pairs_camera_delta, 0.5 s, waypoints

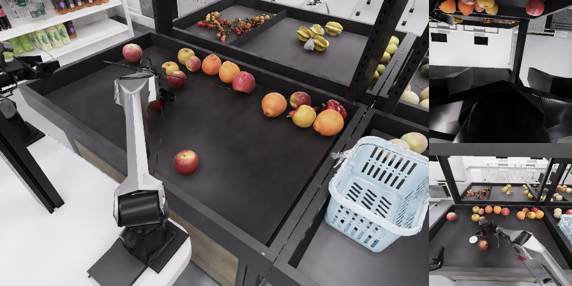R -232 -174 1109, -6 18 98, -97 -23 -1, 85. L -530 -255 867, 51 -51 69, -86 -30 42, 86. Camera 700, 0 -71 -70

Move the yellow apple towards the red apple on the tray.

R: position x=-2 y=-21 z=-9 rotation rx=+2.5 ry=-0.3 rz=+0.2
